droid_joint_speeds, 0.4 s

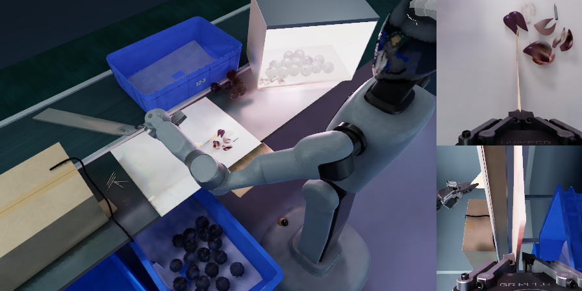R joints -63 60 -52 72 117 15 -48, 278 74 -46, 64 77 0, 0 0 -100, 8. L joints 8 -48 33 -51 -7 0 80, 573 254 62, -3 -48 -88, -100 6 0, 1. Camera -121 785 1198, 43 -43 -80, -71 -71 0

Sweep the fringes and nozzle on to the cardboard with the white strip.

[0.00, 0.00, 0.00, 0.00, 0.00, 0.00, 0.00, 1.00, 0.17, 0.38, 0.07, -0.64, -0.16, 0.23, -0.17, 1.00]
